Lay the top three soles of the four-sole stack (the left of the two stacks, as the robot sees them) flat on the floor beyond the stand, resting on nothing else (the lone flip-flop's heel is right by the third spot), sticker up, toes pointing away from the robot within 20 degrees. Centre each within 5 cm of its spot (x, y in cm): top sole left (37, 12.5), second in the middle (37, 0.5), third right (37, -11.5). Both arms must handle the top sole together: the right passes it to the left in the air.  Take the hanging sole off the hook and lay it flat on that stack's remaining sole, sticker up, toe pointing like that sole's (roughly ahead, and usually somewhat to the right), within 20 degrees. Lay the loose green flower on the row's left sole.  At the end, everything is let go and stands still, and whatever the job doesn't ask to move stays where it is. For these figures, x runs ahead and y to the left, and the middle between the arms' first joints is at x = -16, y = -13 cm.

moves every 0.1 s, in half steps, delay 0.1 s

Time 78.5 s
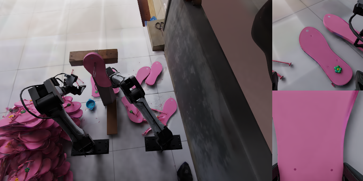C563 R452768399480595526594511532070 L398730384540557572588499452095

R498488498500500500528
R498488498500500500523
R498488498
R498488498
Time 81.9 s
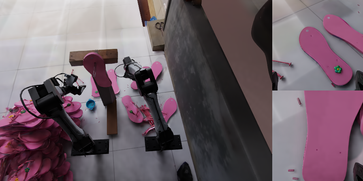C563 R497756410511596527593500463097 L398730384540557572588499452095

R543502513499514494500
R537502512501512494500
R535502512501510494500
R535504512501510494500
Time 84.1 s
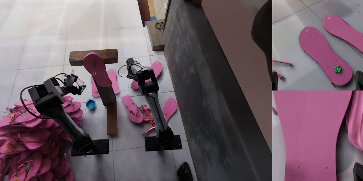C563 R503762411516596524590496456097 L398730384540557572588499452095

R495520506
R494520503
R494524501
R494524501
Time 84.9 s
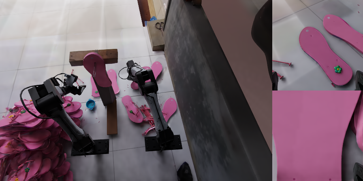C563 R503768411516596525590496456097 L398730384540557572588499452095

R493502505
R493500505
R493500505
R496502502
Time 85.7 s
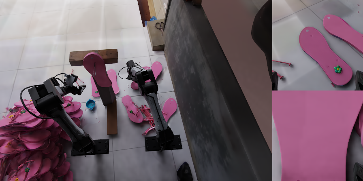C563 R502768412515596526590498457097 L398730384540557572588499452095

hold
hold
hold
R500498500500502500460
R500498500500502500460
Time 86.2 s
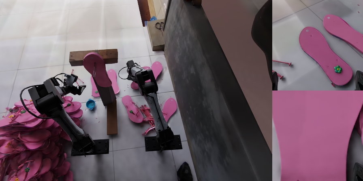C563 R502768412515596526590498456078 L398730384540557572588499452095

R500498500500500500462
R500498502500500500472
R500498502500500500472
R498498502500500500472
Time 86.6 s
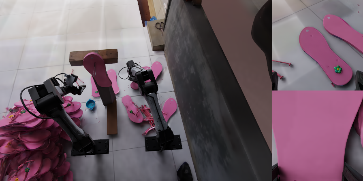C563 R503768412515596525590498456069 L398730384540557572588499452095

R498478504
R496458504
R486440500500492500490
R476422499502486500490
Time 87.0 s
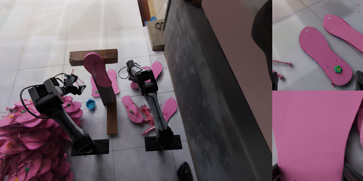C563 R502768411515596524590497456069 L398730384540557572588499452095

R458416497504472500490
R436414495506460503490
R424424492508452503490
R423440488506448503490
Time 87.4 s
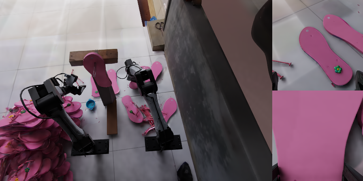C563 R496762409511596524595497469069 L398730384540557572588499452095

R427452488506446503490
R431454491508448503490
R450452501510460503490
R451446505512464505490
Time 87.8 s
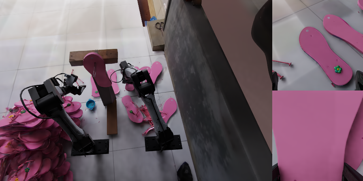C563 R488763404506597524599496489069 L398730384540557572588499452095

R453442511512468505490
R455442509512470505490
R455444509512472505490
R464444512512478505490
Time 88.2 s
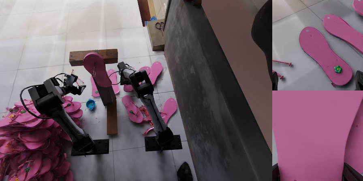C563 R482763403502597524600497505069 L398730384540557572588499452095

R468444513512482505490
R470444513512484505490
R468442513512482505490
R465444510512480505490
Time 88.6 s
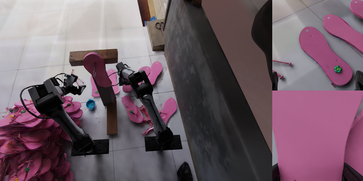C563 R480763402500597524599497510069 L398730384540557572588499452095

R465442510511480507490
R470444513511484507490
R476444516512490505490
R482446516512492505490
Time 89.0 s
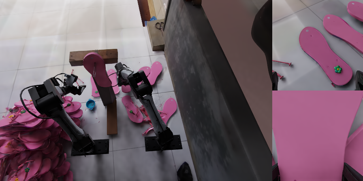C563 R478762401498597524599498517069 L398730384540557572588499452095

R482446516512494505490
R482446516512494505490
R482446514512496505490
R484450516510496505490
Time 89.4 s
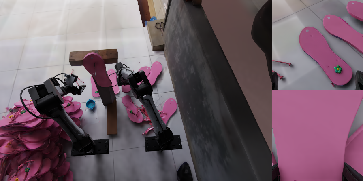C563 R477760402497597525598498518069 L398730384540557572588499452095

R489464513508498505490
R495486506
hold
R504510496
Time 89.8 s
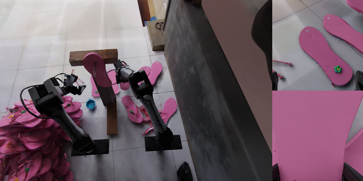C563 R475754404494595529598500519069 L398730384540557572588499452095

R504510496
R504510496
R504508496
R504508496
R504508496
R502506498
R502506498
R502506498
R502506498
R502506498
R502506498
R500506498
R500504498
R500506498
R502520500
R504534500498498498490
R504546498
R502558496
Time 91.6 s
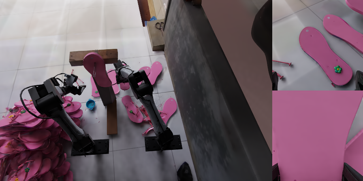C563 R475756404495596529598500520069 L398730384540557572588499452095

R500556498
R500548502
R498536504
R497528506
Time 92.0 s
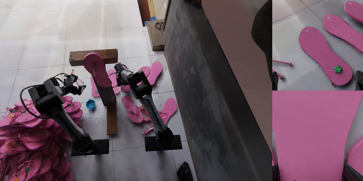C563 R476763402496596527598499520069 L398730384540557572588499452095

R497524506
R497526506
R498522504
R498524504
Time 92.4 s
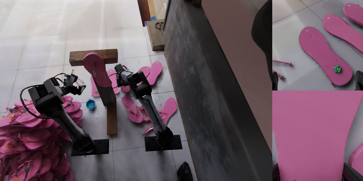C563 R476766403495596528598499520069 L398730384540557572588499452095

R497522506
R497520506
R495516508
R495508510
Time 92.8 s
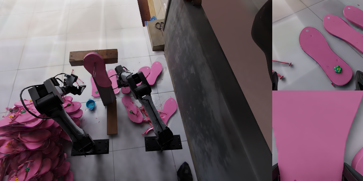C563 R476769402496596527598499520069 L398730384540557572588499452095

R495506510
R495504510
R495504510
R495504506
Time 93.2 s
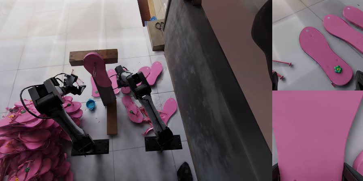C563 R475769403495596528598499520069 L398730384540557572588499452095

R498504502
hold
hold
hold
R500500500500500500516
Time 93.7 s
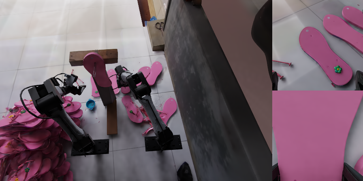C563 R475770403495596528598499520069 L398730384540557572588499452095

R500500500500500500516
R500500500500500500514
hold
hold
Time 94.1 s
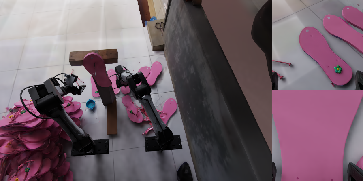C563 R475769403495596529598499520083 L398730384540557572588499452095

hold
R502484498
R502466498
R502448496
R501430494502500500500
R503408488508500503500
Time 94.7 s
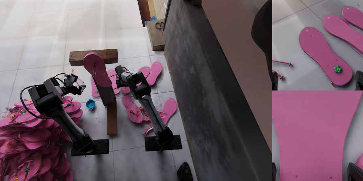C563 R476769402496596527598498520083 L398730384540557572588499452095

R504388484513500505500
R505376474525500509500
R503374468535500510500
R505370452541500510500
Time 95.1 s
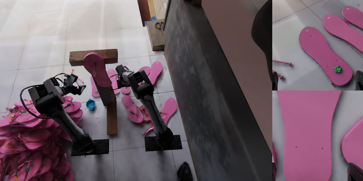C563 R479759396495596529598499521083 L398730384540557572588499452095

R501366452549500513500
R501356452555500514505
R503350454559502516505
R501346452561504517505
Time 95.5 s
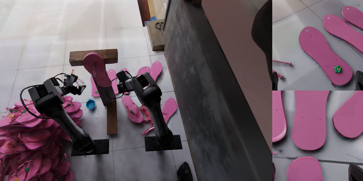C563 R482742380491588546597498525087 L398730384540557572588499452095

R503346450563506517500
R504348446561506517500
R506350442561508517500
R507350438559508516500
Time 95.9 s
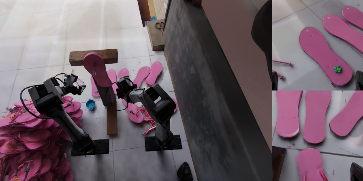C563 R482725369485575564596497527090 L398730384540557572588499452095

R509352435559510516500
R507354434559512514505
R507358432559514512505
R501362434557516510500
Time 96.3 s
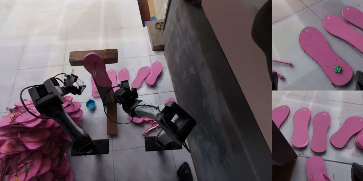C563 R479701355478551583596495529094 L398730384540557572588499452095

R501364436557520510500
R486366446558522506500
R475370453558524504500
R457376473554528502500
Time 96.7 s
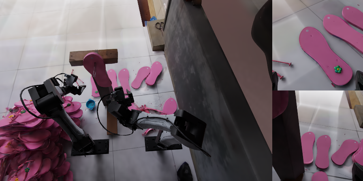C563 R473685345476530592596490528094 L398730384540557572588499452095

R441380488552528504500
R444396500544528505500
R451406503540524506500
R473420505529518509500
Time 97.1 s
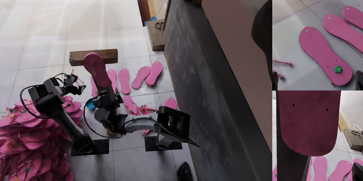C563 R460673342483509598596479518094 L398730384540557572588499452095

R491432507521514512500
R503444506513510513500
R503454508509508513500
R499464508507506509500
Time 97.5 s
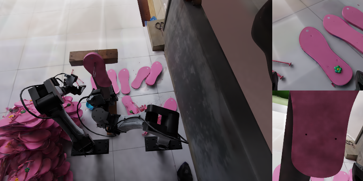C563 R456666343488498599597479511094 L398730384540557572588499452095

R497472508507506507500
R501478506505504507500
R506482505503504508500
R510480503503504508500
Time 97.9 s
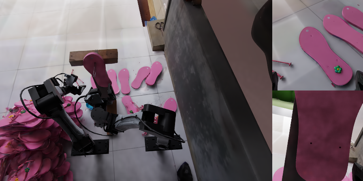C563 R454665343488496599597478511094 L398730384540557572588499452095

R510482503501504508500
R510484503501504508500
R510484503501504508500
R510486503501504508500
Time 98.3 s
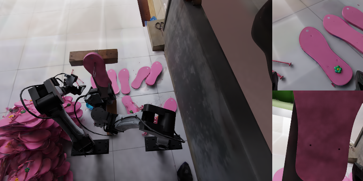C563 R454664344489496599597478510094 L398730384540557572588499452095

R508488503501502506500
R506490501
R504492500
R502492500
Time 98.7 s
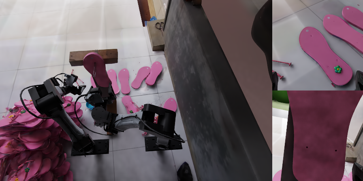C563 R455663344490495599598480509094 L398730384540557572588499452095

R502494498
R502494498
R502494500
hold
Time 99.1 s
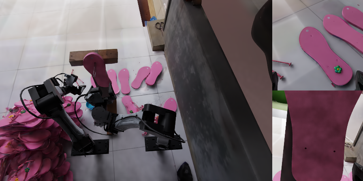C563 R455663344491495599598481508094 L398730384540557572588499452095

hold
hold
hold
R503496510504504502500
R508490519507510507500
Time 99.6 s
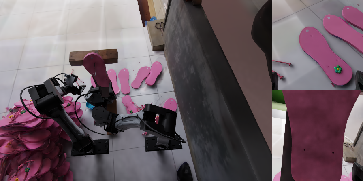C563 R455662344491495599598482508094 L398730384540557572588499452095

R506492517507508507500
R500500518506506503500
R496508518504504500500
R496508522504504498500
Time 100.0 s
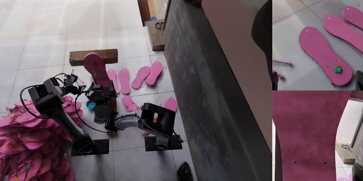C563 R457659347496491599599486503094 L398730384540557572588499452095

R492512515
R488514515
R486516515
R484518518
